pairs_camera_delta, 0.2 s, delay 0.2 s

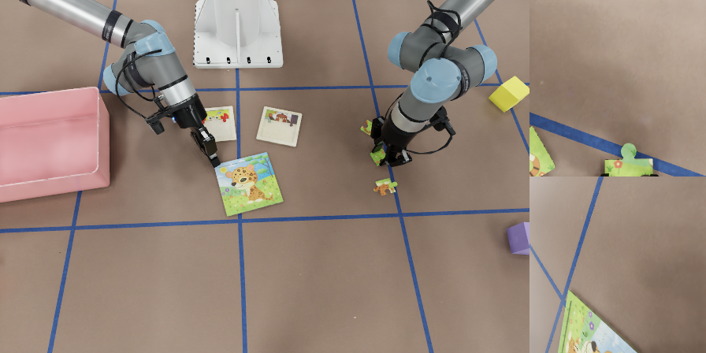R -127 -37 888, 38 82 42, -44 -24 87, 0. L 307 -55 922, -4 41 91, 40 84 -37, 39. Camera 815, 4 -41 -91

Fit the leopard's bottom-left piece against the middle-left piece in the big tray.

R: position x=+0 y=+0 z=+0 grip=-1 | L: position x=+1 y=-8 z=-18 rotation rx=-0.7 ry=+7.3 rz=+16.0 grip=-38
